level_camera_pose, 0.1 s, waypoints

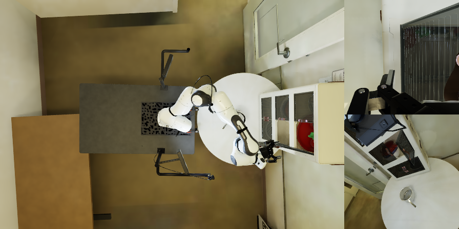R 700 1352 -257, 96 21 16, -15 -3 99, 89. Camera 2016, -1 100 -2, 100 1 0
R675838186596521516485497599089

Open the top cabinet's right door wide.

R672836174596522520480500598089
